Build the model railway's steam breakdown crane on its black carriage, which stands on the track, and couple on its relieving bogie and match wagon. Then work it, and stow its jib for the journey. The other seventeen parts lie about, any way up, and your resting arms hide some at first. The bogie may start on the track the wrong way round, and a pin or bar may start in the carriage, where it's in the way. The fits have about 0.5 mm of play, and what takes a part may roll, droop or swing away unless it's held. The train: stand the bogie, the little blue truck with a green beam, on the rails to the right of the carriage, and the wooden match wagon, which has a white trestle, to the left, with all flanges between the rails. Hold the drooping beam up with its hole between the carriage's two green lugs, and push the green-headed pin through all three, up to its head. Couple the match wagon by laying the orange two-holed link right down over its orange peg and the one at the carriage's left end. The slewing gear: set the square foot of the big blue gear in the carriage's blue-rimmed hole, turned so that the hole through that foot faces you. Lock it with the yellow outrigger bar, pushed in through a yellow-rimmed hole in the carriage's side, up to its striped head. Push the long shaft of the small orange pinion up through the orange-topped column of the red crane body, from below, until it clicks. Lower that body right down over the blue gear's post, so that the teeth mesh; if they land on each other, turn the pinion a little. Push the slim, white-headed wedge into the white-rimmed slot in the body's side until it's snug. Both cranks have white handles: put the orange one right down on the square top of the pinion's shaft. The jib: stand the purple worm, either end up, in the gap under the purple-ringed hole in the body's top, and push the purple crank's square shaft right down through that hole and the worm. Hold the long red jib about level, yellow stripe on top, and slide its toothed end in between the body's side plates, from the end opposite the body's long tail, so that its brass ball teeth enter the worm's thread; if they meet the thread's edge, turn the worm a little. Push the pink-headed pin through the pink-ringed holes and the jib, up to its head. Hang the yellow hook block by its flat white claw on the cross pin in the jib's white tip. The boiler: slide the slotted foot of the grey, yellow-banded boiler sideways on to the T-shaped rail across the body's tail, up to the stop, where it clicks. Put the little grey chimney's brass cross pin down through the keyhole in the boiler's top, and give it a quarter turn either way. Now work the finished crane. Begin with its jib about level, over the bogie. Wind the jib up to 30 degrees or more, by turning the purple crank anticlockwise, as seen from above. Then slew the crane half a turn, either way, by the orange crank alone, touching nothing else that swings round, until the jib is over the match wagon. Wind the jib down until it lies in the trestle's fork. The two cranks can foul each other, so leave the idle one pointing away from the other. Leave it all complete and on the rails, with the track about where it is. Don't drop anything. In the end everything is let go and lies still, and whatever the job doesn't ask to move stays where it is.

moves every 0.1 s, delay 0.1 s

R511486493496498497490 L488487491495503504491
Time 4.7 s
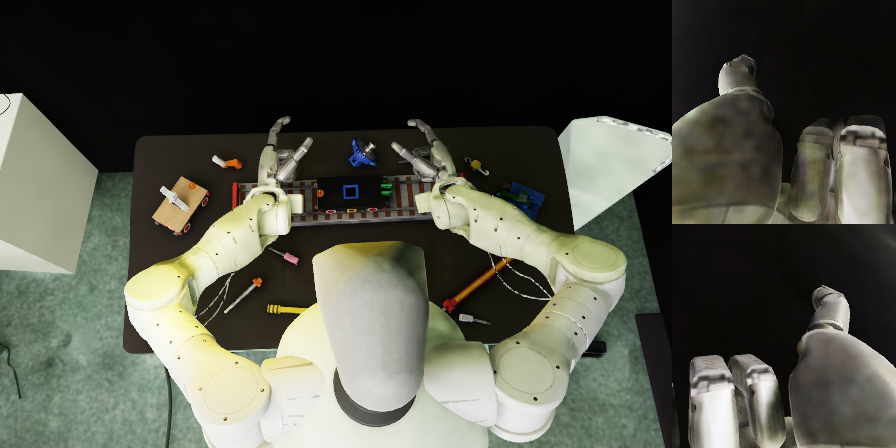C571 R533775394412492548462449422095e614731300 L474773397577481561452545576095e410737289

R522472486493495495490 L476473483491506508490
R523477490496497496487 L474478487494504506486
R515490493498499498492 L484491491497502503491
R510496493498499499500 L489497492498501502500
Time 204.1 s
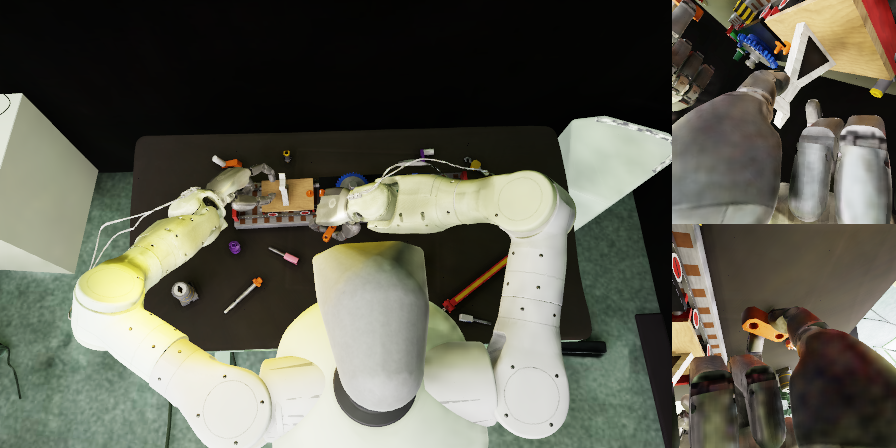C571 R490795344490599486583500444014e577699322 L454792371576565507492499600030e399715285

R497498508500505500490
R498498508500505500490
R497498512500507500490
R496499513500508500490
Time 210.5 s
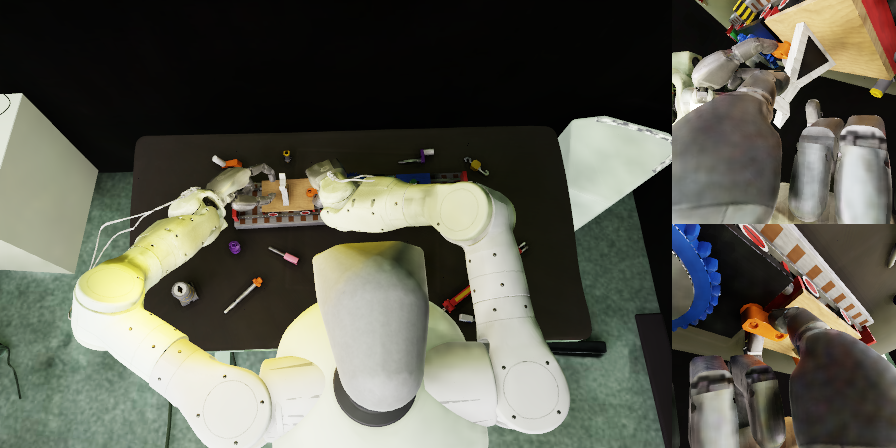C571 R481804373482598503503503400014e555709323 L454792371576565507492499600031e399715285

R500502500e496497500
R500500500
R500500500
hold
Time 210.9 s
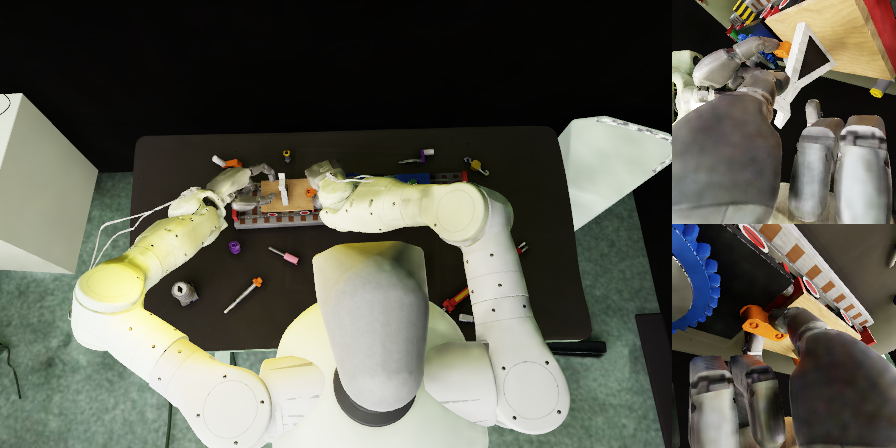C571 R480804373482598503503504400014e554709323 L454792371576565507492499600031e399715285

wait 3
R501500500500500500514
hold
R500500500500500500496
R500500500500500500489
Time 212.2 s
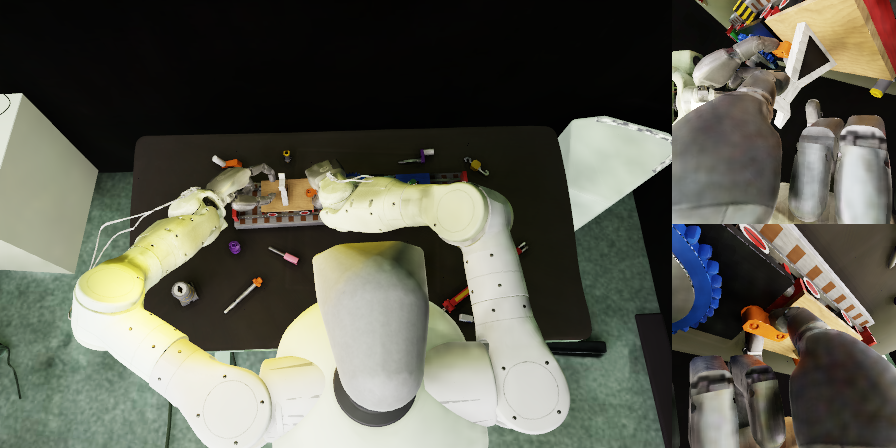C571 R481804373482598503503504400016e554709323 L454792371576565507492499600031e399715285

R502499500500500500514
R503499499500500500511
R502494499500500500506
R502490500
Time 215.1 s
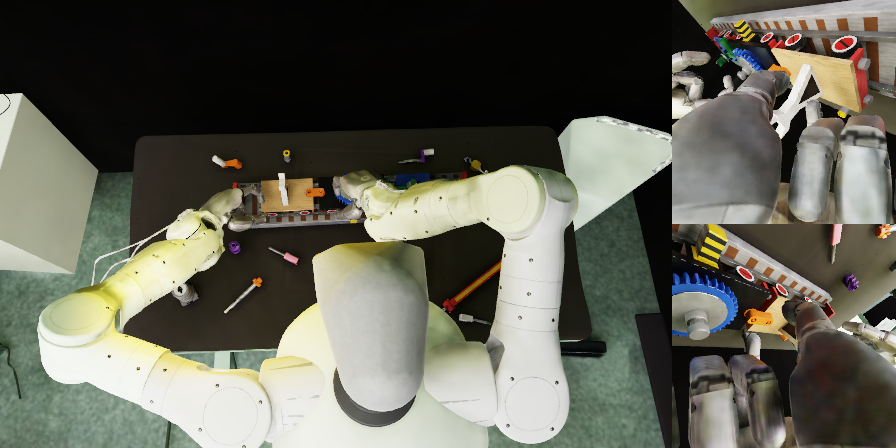C571 R497787358459591498497496400039e570683319 L449793356568573508470517594031e391709270

R510498491500501503500 L497505488497497502500
R510499491e500490496 L497505488498497502500
R510499490500501503500e497489496 L497505487498497501500
R509498490500501503500 L497505487497496501500
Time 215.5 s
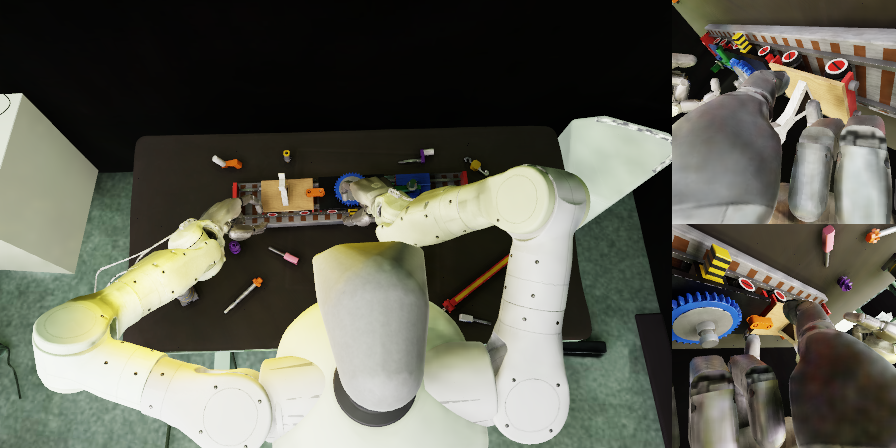C571 R502787354455590498495496400040e573681318 L448795351566575508466520592031e390709267

R509498492500501502500 L497504489497497502500
R509499492500501503500 L498505489498497502500
R509500490500501503500 L498506488498497501500
R510500490500501503500e505497498 L497506488497497501500
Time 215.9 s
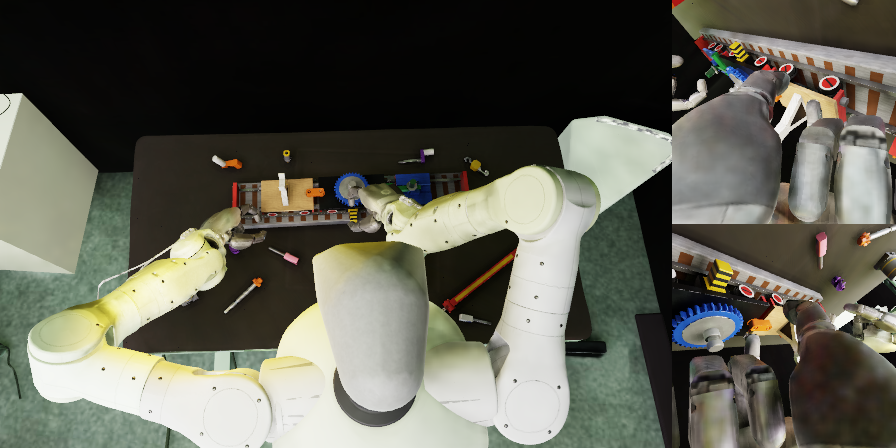C571 R506786350452588499494495400040e576680317 L448798346564576508461523589031e389709263

R510499491500501503500 L497507488497497502500
R510499490500501502500 L498507488497497502500
R510500490500501502500 L498506488497497501500
R509500491500502503500 L498506488498497501500
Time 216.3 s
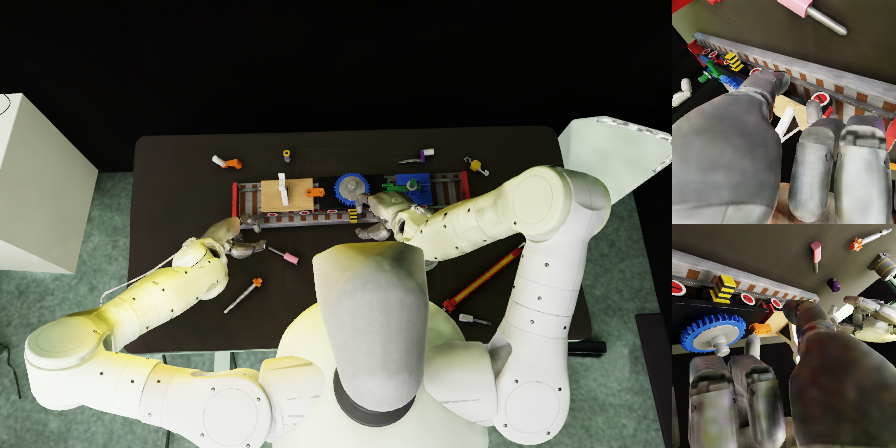C571 R510786346449586499493495400040e579679316 L447800340562578507457526586031e388710261

R509500491500502503500 L498506489498497501500
R509500490501501503508 L498507489497497502500
R509500490501501503508 L498508488497497502500
R510501490 L498508488497496502500
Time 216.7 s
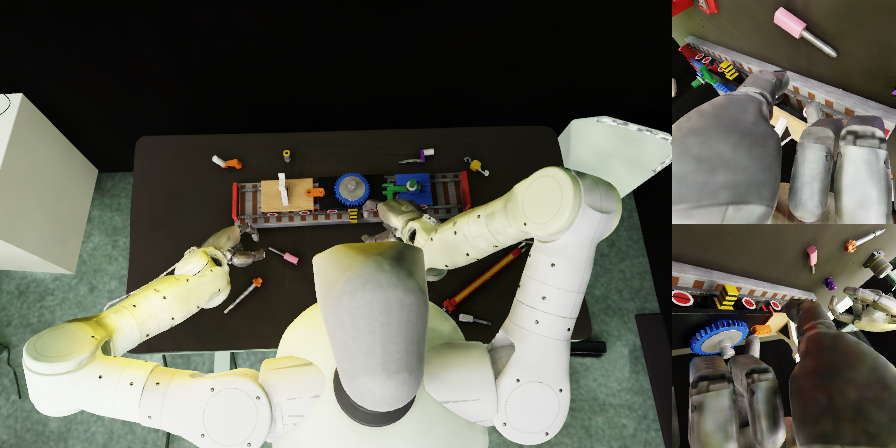C571 R514786342445583501491495401046e583680316 L446803336560580507452528583031e388710259

R510501490500501502500e518507497 L498507489497496502500
R509501491500502503500e520509496 L498507489497497501500
R510501491500503503500 L498508488497497501500
R510501490500502503500 L498508488497496502500
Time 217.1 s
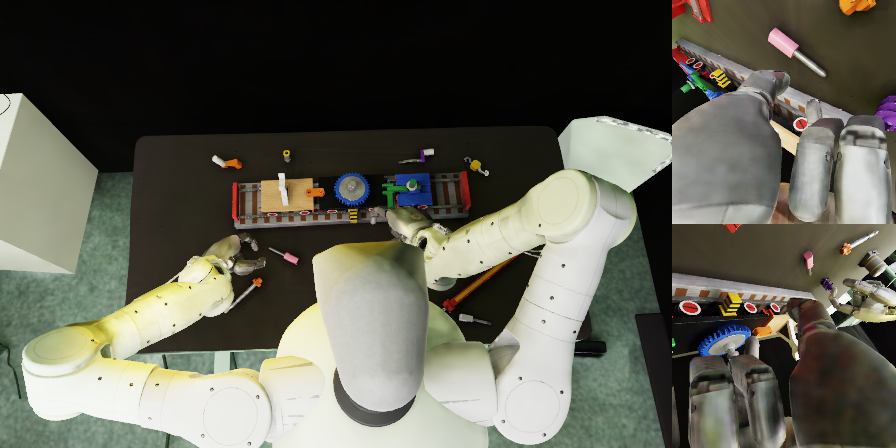C571 R519787338442581503489495401047e589682315 L446807331558581506448531579031e388711258

R509501491 L498507490498497502500
R509502491501501503500 L499507492498497501500
R509502490501502503500e526515493 L499507493497497501500
R510503490500503503500 L499507493497497502500
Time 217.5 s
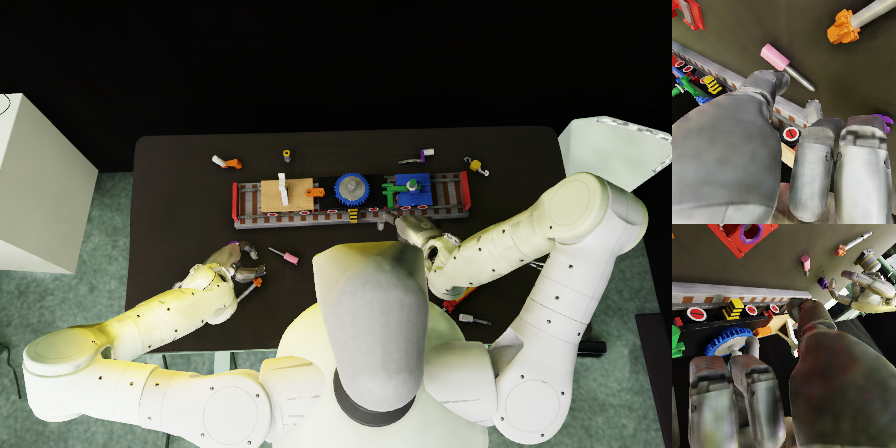C571 R523787334439579504487495401047e596685313 L445810327556583506443533575031e388711258

R510502490500502503500 L499507494497496502500
R510502490501502503500 L499507494497496502500
R510502490501502503500 L499507493497497502500
R510503490500502503500 L499507493497497501500
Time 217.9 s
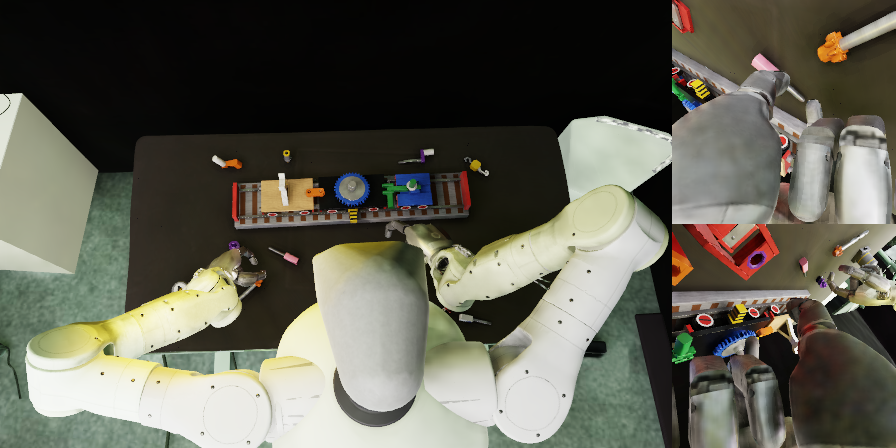C571 R527788330435576507485496401047e606691309 L445812324553584505439535571031e388711260

R509503491500502503500 L499506494497497501500e503495511
R509503491501503503507e524519483 L500503497e503494511
R509504491501503503507 L500500501
R509506490501503503505
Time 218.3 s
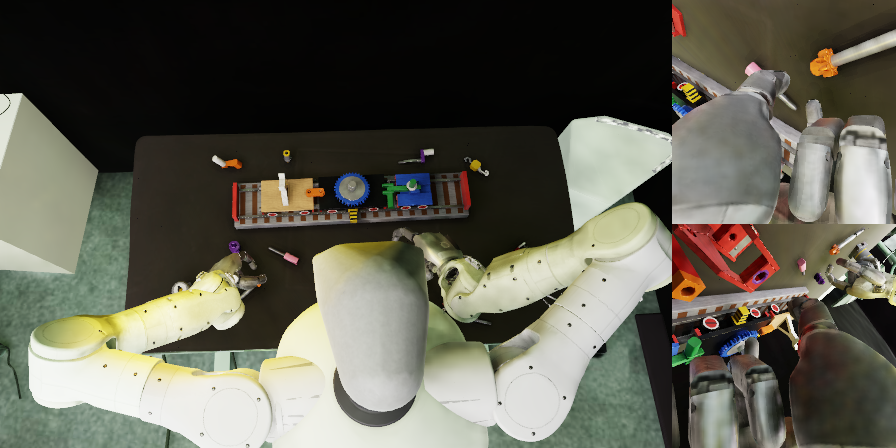C571 R531790326432573510482496402052e615698303 L445814323553585504437536568031e389710262

R508505491502503504500e521521479
R508505492501503503500e520519479
R508505492500502502500 Le503494508
R507504493501502502500 Le503493510
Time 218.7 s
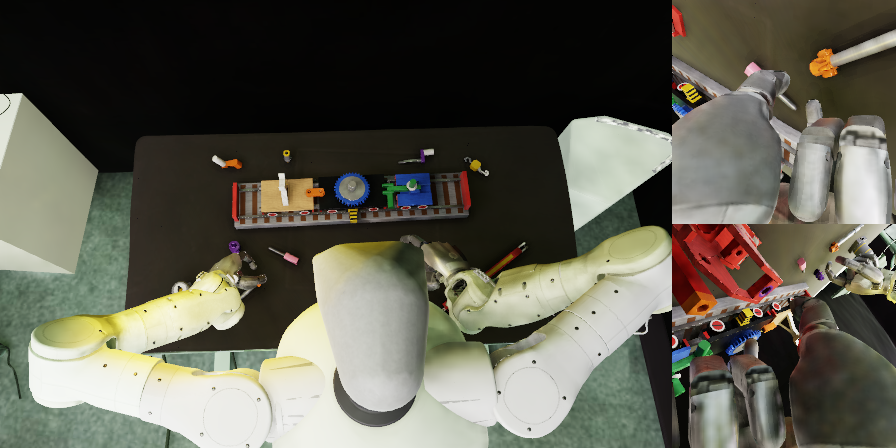C571 R534792323430570513479497402054e623705296 L445814322553585504436536568031e389710263

R506503494501502503500e512512483 L501499501
R506503495e512512481
R504502496500501501500
R502503497501502502500
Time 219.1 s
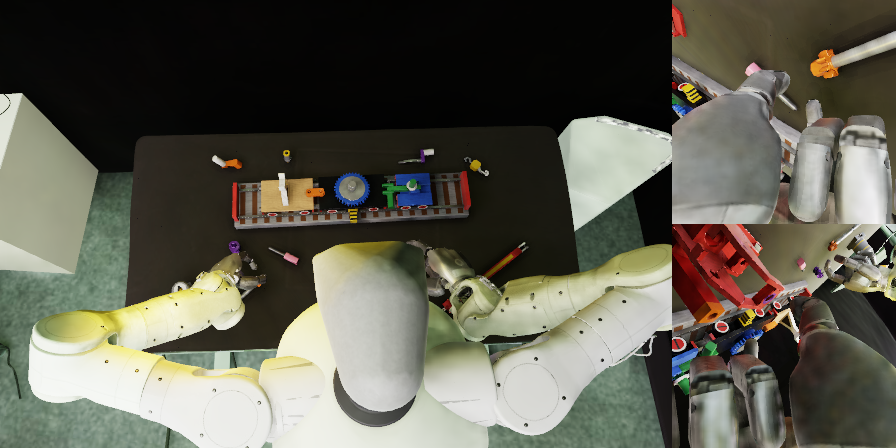C571 R536792321428567515477497403054e627710291 L445814323553585504437536568031e389708265

R502505497502502502500e505514489 Le505490512
R502506497502502502500e507515486 Le506489514
R503506497
R502504498501502502500
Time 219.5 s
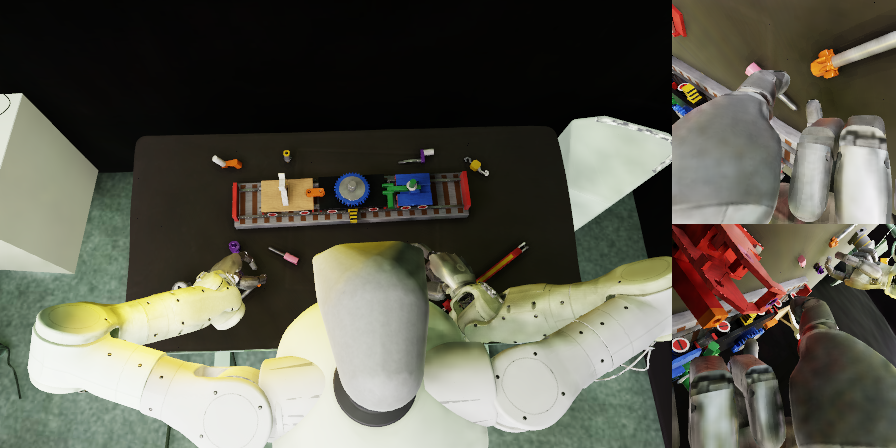C571 R537795320426565519474498403054e629714287 L445814323553585504437536569031e391706268

R501503499e504511489
R501504498500502501500 Le506490513
R501504498501502501500 Le507489515
R501503498e503509489 L499499502
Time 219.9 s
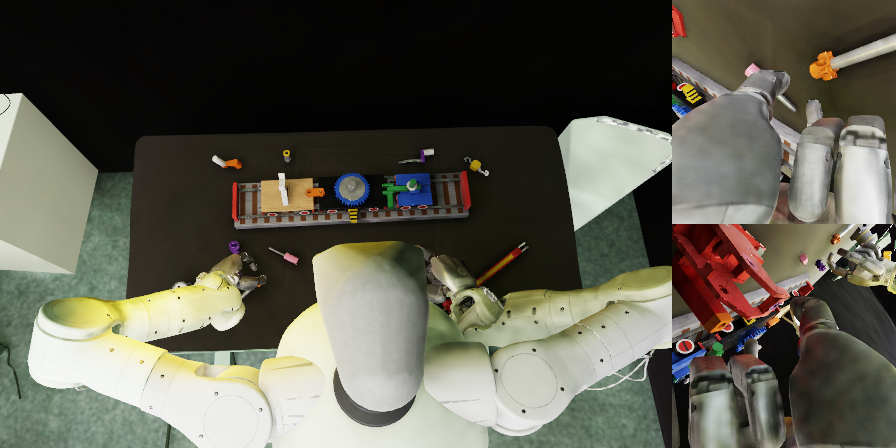C571 R537796319425562522472500404054e630718284 L445814323553585504437536568031e391705270

R502504498500501501500
R502504498501501502500
R501503499 Le508490514
R501504498500502501500 Le509489515
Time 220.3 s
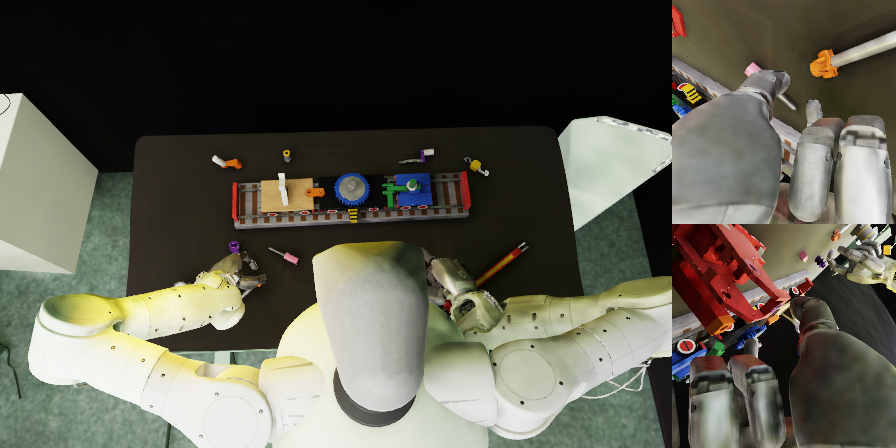C571 R538797319424561523471500404054e631721281 L445814322553585504436536568031e392704271

R501503498501502502500e502510488
R502504497
R501503498
Le506493509
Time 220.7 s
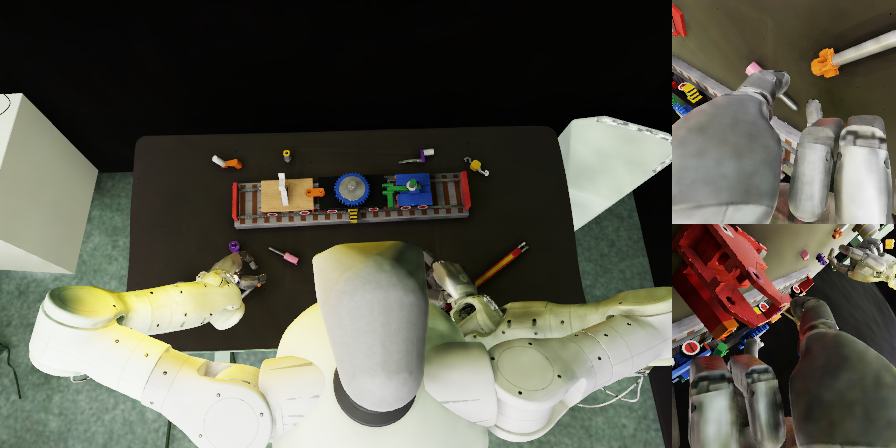C571 R538798318423559525469500405054e631724278 L445814323553585504437536568031e393702274

Re501504494 Le505494508
Re501504494
R501502499
hold
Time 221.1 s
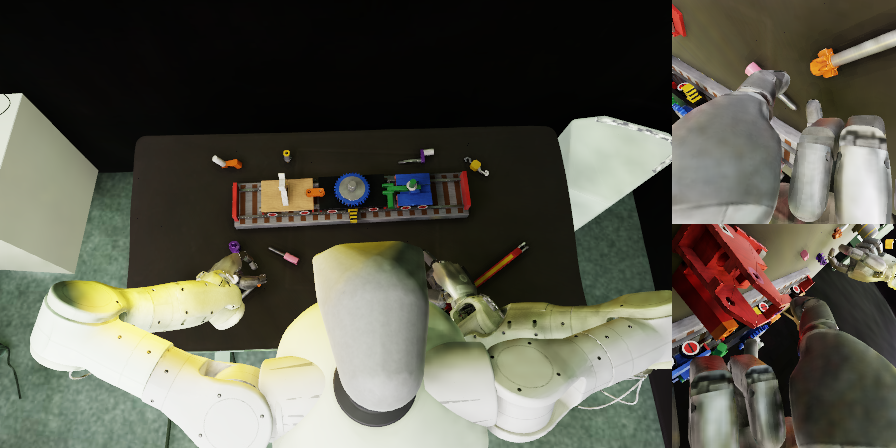C571 R538798318424559525469500405054e632724277 L445814323553585504437536568031e394701275

hold
hold
hold
hold
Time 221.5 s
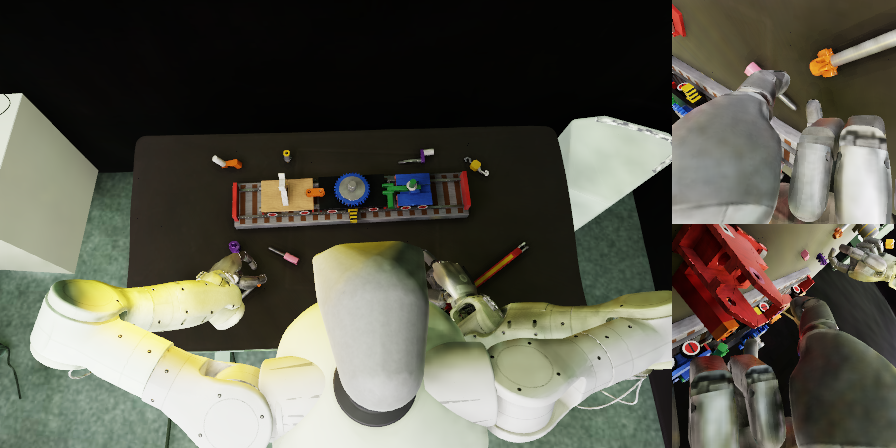C571 R538798318423559525469500405054e632724277 L445814323553585504437536568031e394701276

hold
R500501500
R499502500
R498503500
R498503501501501501500e500508493
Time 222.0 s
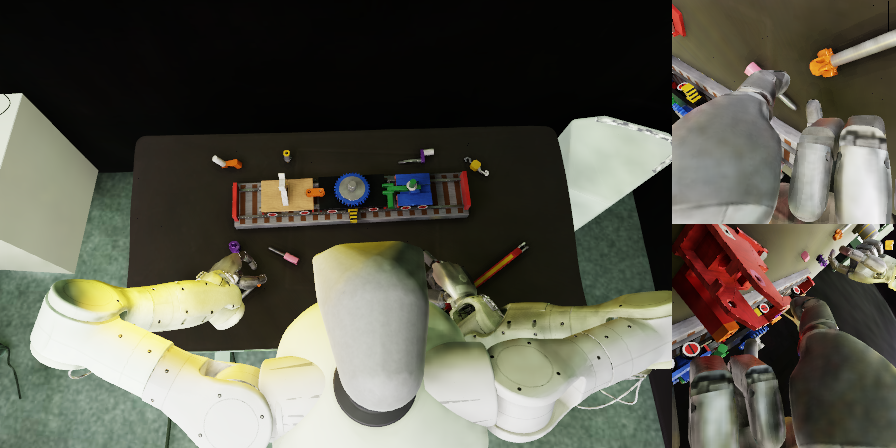C571 R538799318423559525469500405054e632725276 L445814323553585504437536568031e395701276

R499503501e501509490
R500505499
R499503500
R498503500
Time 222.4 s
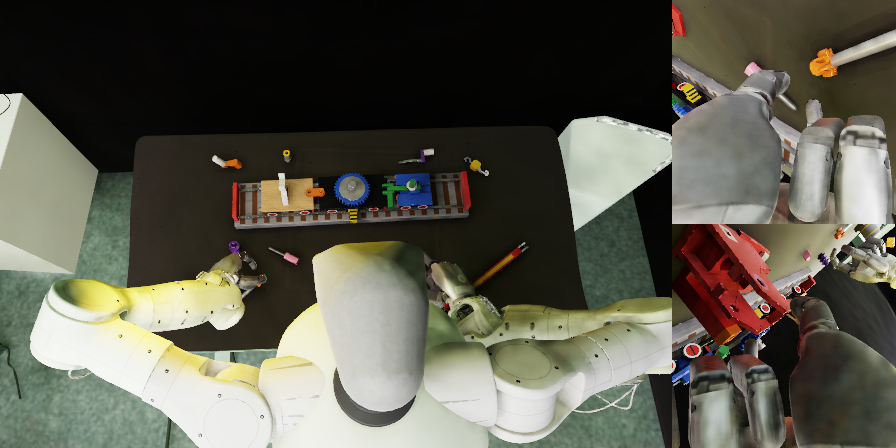C571 R537800318423558526468501405054e631728275 L445814323553585504437536568031e395701276

R498503501
R498503501e500508490
R499503501e501509487
R500505499
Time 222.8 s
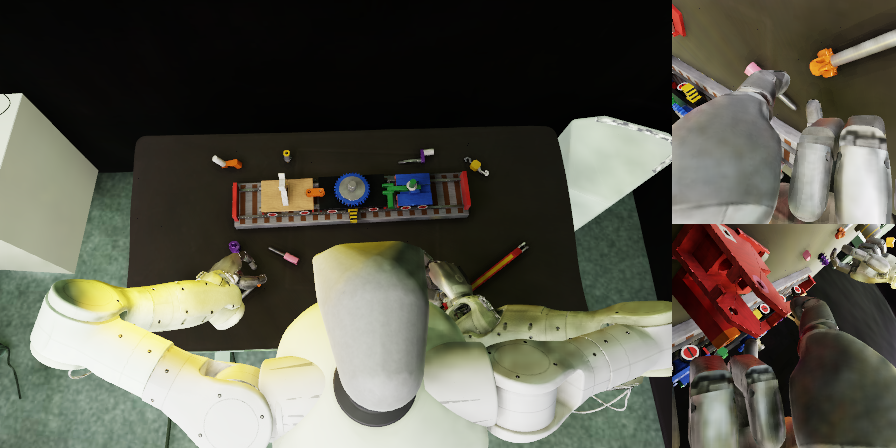C571 R536801319423558526468501405054e631730274 L445814323553585504437536568031e395701276

R499503500
R498503500
R498503501
R498503501e500507490
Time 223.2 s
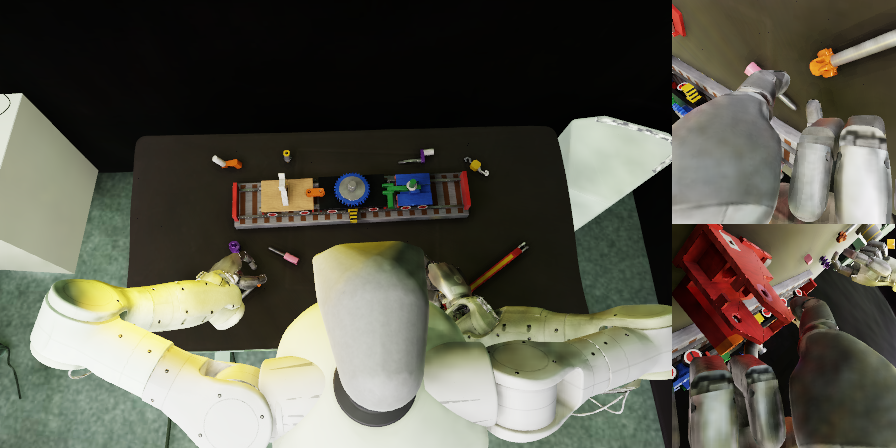C571 R536803319423559526468501405054e631732272 L445814323553585504437536568031e395701276

R499503501e500508488
R499505498
R498503500
R499502500
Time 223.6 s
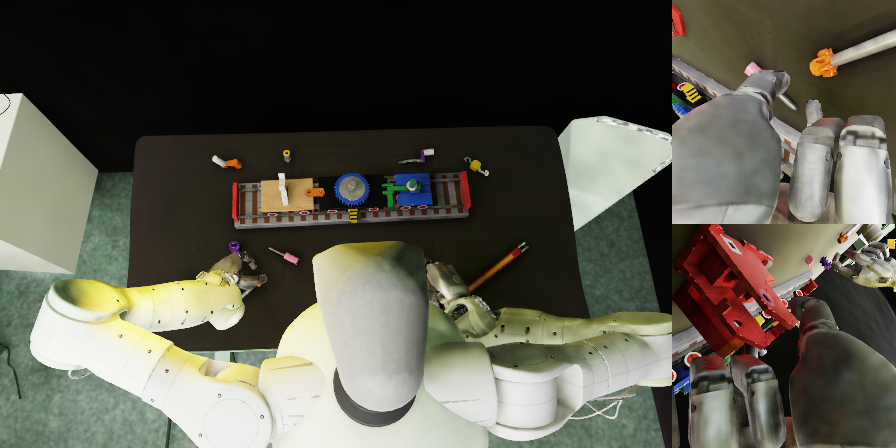C571 R535804319423558526468501405054e631734270 L445814323553585504437536568031e395701276

R499502500
R499503501e499507490
R499503501e499508488
R499504499
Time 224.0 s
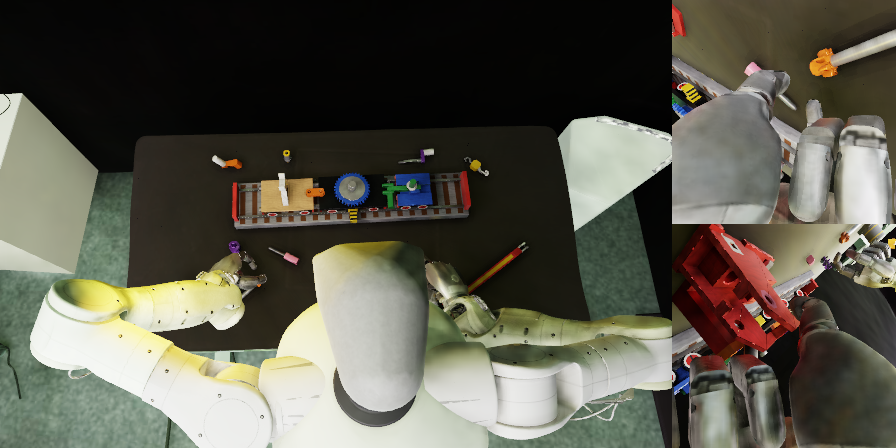C571 R535805319423558526468501405054e630736268 L445814323553585504437536568031e395701276

R499502500
hold
hold
hold
R500500500500500500471
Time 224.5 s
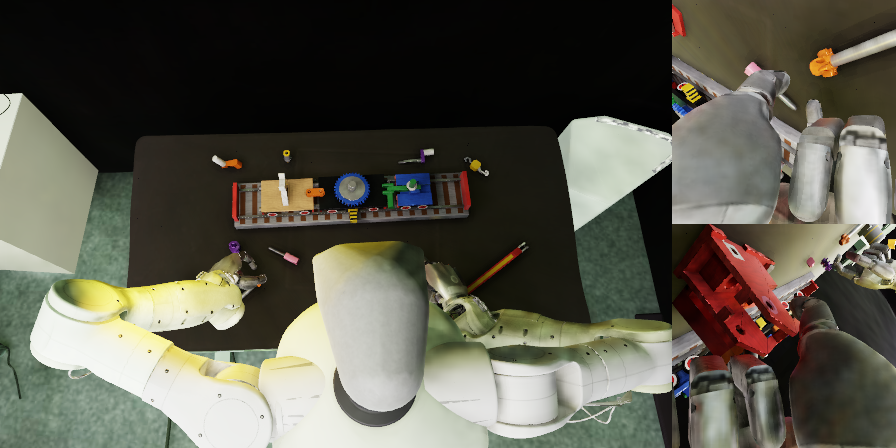C571 R534805319423558526468501405054e630737267 L445814323553585504437536568031e395701276

R500500500500500500471
R500500500500500500488
R500500500500500500491
R500500500500500500491
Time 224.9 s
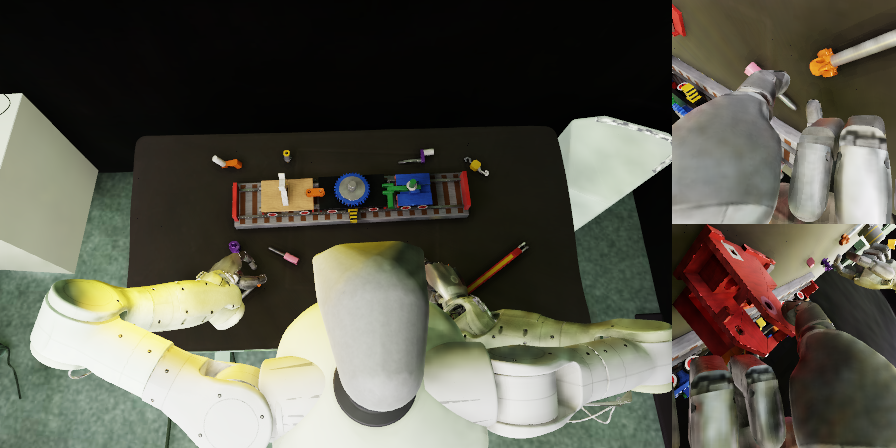C571 R534805319423558526468501405038e630737267 L445814323553585504437536568031e394701276

R500500500500500500491
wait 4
L500501499500502498500
L500503498499505497500
L500504498499506497500
L501503498500507496500
L500502498500505497500
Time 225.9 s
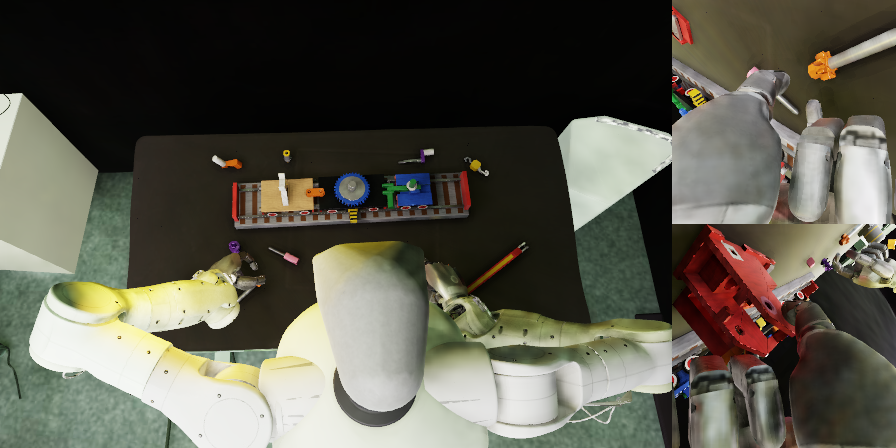C571 R534805319423558526468501405038e630737267 L445815322557582500444539573031e394701275

L500503498499505497495
L500504498499506496495
L500504498499506496500
L500503498499506496500
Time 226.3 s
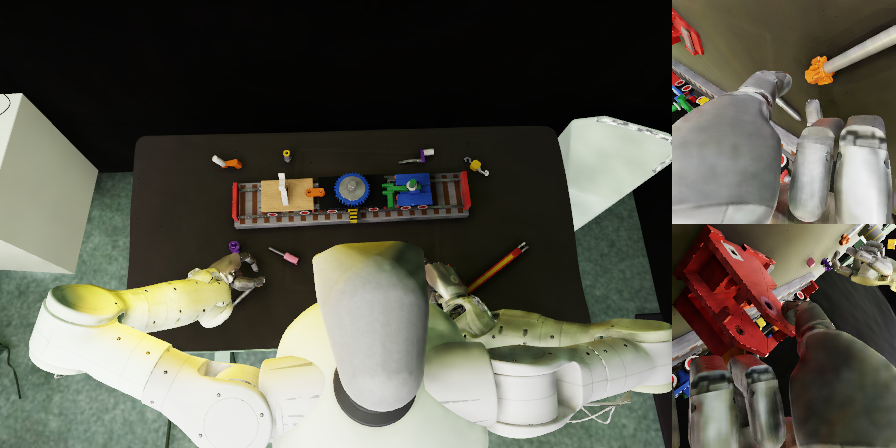C571 R534805319423558526468501405038e630737267 L445817322560580494451542576028e393702274

L501502498500505497500
L501503498
L500503498
L500503498
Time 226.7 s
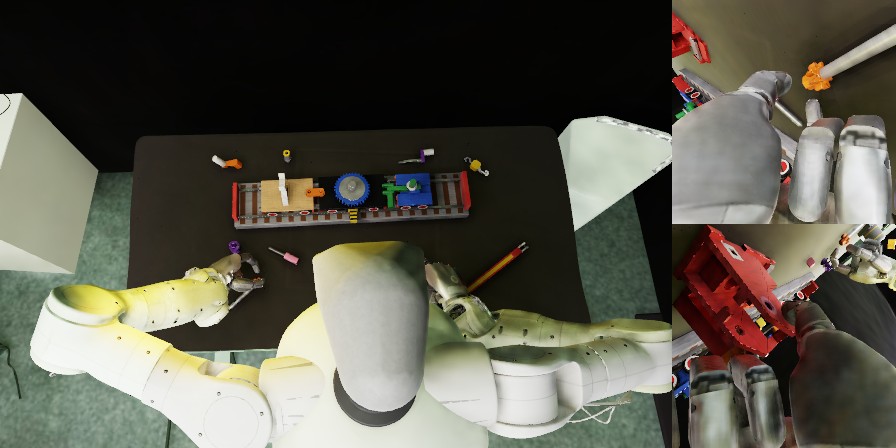C571 R534805319423558526468501405038e630737267 L445818321562578492455543578028e393703274

L501503498
L501502499
L500502499
L500503498
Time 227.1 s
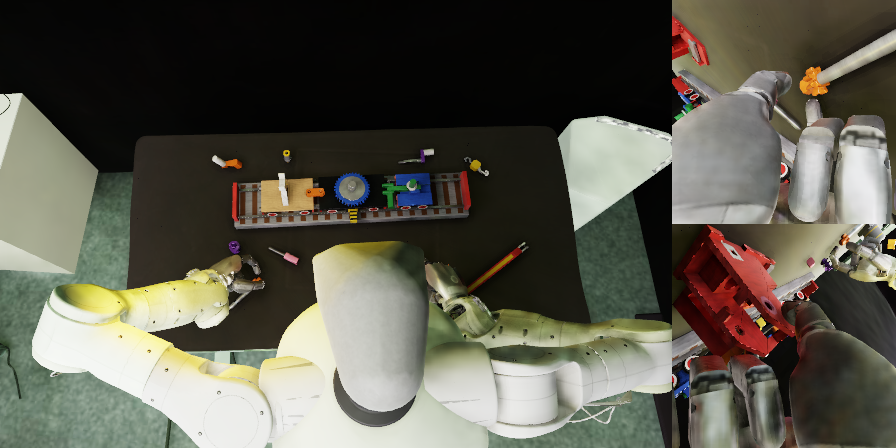C571 R534805319423558526468501405038e630737267 L445819320562578492455543578028e394704275

L500504498
L500503499
L501502499
L501502498
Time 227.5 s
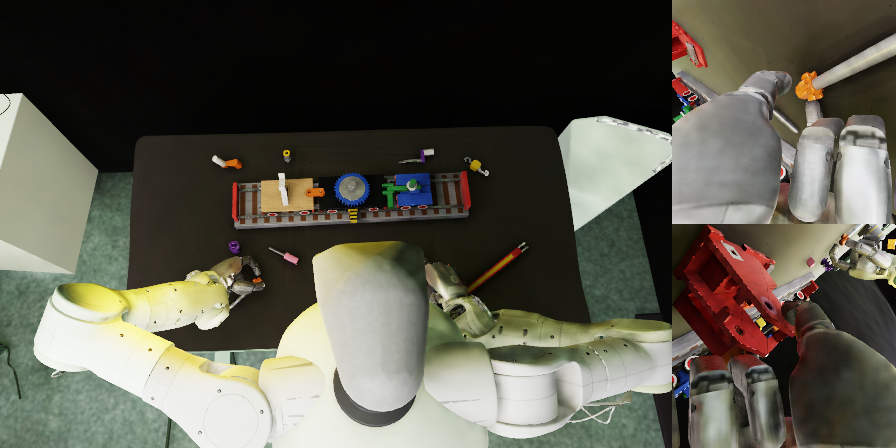C571 R534805319423558526468501405038e630737267 L445820320562578492455543578028e394705275

L500502498
L500503499
L500500500
L500500500
